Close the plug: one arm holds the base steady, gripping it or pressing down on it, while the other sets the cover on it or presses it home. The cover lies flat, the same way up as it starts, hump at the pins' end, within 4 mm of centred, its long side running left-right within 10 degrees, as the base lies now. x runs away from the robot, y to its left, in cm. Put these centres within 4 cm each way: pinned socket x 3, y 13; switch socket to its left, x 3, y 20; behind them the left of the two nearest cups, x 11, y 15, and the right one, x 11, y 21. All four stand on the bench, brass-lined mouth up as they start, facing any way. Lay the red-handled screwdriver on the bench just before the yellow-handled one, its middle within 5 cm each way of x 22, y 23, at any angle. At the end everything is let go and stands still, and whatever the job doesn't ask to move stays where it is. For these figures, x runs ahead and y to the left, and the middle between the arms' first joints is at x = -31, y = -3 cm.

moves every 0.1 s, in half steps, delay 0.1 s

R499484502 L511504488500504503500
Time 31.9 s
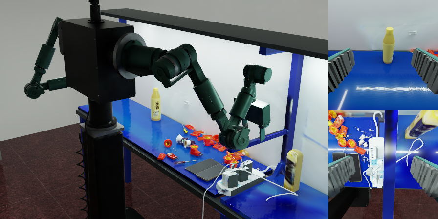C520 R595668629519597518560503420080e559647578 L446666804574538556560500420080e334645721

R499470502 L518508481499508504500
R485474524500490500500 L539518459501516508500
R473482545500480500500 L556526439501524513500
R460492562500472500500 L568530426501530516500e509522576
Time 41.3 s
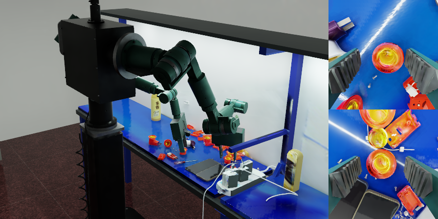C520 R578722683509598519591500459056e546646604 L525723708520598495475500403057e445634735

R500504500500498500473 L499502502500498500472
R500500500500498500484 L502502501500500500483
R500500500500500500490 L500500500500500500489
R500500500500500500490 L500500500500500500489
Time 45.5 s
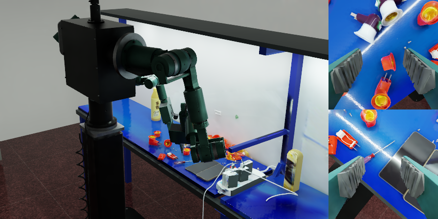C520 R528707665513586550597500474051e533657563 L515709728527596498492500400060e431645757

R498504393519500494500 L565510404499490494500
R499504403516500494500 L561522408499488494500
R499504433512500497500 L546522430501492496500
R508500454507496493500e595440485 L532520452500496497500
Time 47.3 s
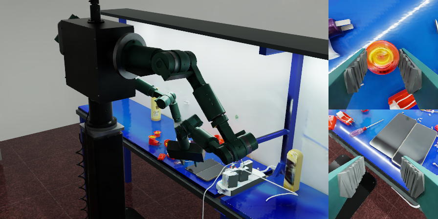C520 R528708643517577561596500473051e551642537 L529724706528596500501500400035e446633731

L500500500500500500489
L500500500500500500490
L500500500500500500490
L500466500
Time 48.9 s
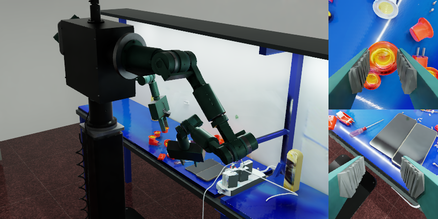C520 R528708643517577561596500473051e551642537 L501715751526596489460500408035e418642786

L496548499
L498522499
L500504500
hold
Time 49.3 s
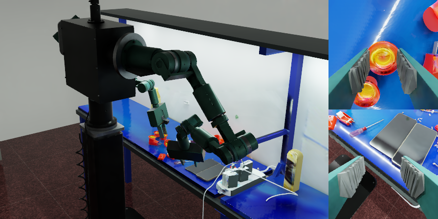C520 R528708643517577561596500473051e551642537 L500723752525596489459500409035e415645783

hold
L500480500500500500517
L500460500500500500517
L516436494499498494511
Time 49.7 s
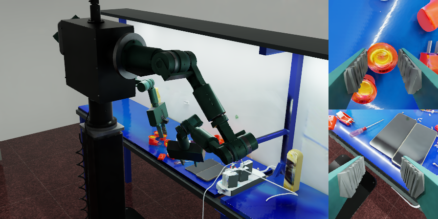C520 R528708643517577561596500473051e551642537 L499721750525596488458499409046e416644784

L533416492499494492500
L576448481496488482500
L614486469494482471500
L625496464492480467508
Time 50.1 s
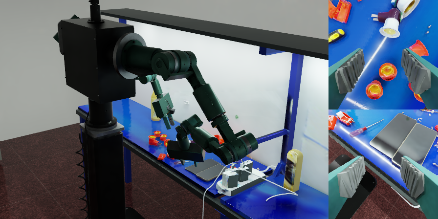C520 R528708643517577561596500473051e551642537 L516707748540591489468502405051e421643781

L623498463492482467508
L623500463493482468506e533514423
L624500461492482470500e539508412
L616500463492482470500
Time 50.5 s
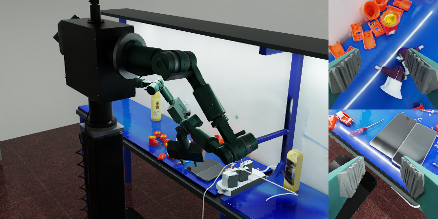C520 R528708643517577561596500473051e551642537 L539708741559580491481503402062e427645768

L607496464494484471500
L574496472495490479500
L546496481497494488500
L521500491
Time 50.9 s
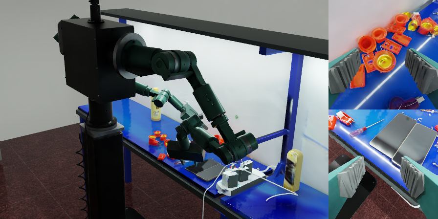C520 R528708643517577561596500473051e551642537 L559709734574567495493500400062e435643753

L505498496
hold
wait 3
L502520497
L506542495
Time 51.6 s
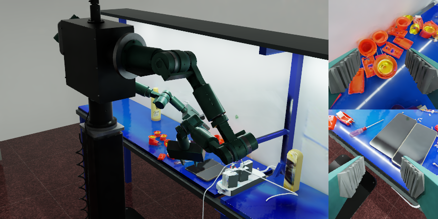C520 R528708643517577561596500473051e551642537 L561710735574567495493500400062e437642749

L505540496
L501532496
L501520498500500500464
L501510498500500500464
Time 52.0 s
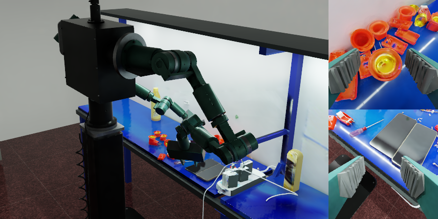C520 R528708643517577561596500473051e551642537 L561718734574567495494500400053e439641745

L501502498500502500474
L498500499500502500485
L500500500500500500488
L500502500500498500488
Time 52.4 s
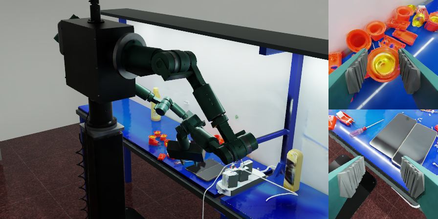C520 R528708643517577561596500473051e551642537 L561717733574567494492500400039e440640744

L500500500500500500488
hold
hold
hold
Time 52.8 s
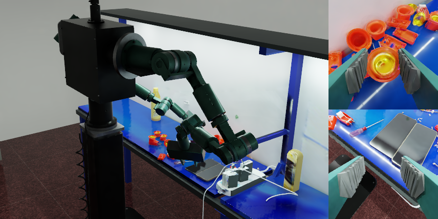C520 R528708643517577561596500473051e551642537 L561718733574567494492500400039e440640744

hold
L489496495
L477492491
L480462493
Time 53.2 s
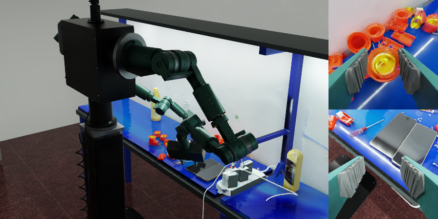C520 R528708643517577561596500473051e551642537 L560716732575566494492500400039e438642746

L484436498
L451436509
L414446520499504502490
L387478527500506503490e401540576
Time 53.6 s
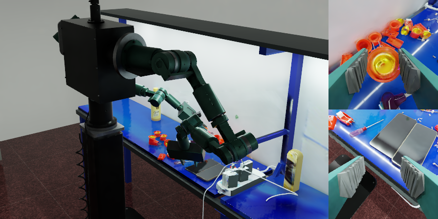C520 R528708643517577561596500473051e551642537 L552703731575566493491500400039e427648756

L375498530502506501490
L369508534502508501490
L369506531500508500490
L367508530499508502490
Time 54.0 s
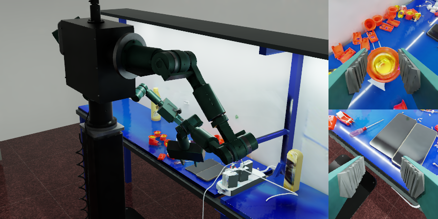C520 R528708643517577561596500473051e551642537 L522701738574566488485500401039e400654772

L369506531500508503490
L370504530502506501490
L370504530500508500490e369478534
L370510530500508503490
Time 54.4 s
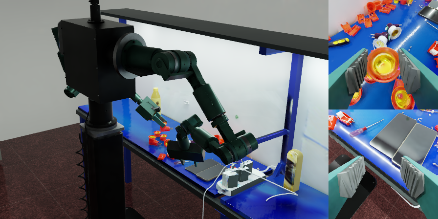C520 R528708643517577561596500473051e551642537 L494701745573566484479500402039e374652781

L374514528500506503490
L417548516
L458582507
L484566501
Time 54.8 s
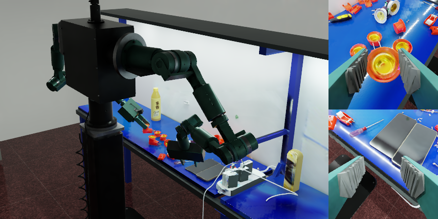C520 R528708643517577561596500473051e551642537 L476709749572567483476500403039e356647784

L497544498
L501522498
L501504498
hold
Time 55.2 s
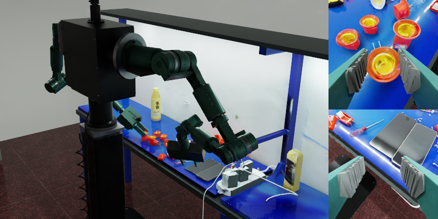C520 R528708643517577561596500473051e551642537 L475718749571568482476500403039e355649781

hold
L500480500500502500517
L500462500500502500517
L518454471499494504508
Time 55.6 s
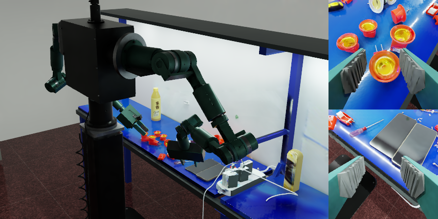C520 R528708643517577561596500473051e551642537 L475713748572567482475500403055e357650779

L539454439500488510500
L557472410499484512500
L565494396501480513500
L569496387499480514493
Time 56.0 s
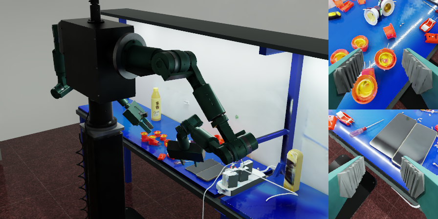C520 R528708643517577561596500473051e551642537 L486708732567574491488499401053e371657765

L571496388499480514493
L571496388499480514494e608506361
L571494388498480513500e609488369
L569494387498480513494
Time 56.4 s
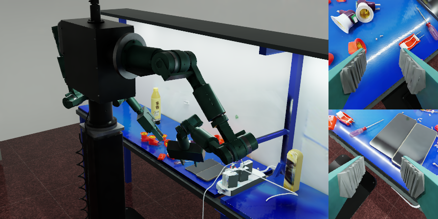C520 R528708643517577561596500473051e551642537 L498709711559581500502498400045e392661740

L569496390499480514495
L569508390499480514500e644438441
L566518395499480514500e698404512
L553522427505486511500
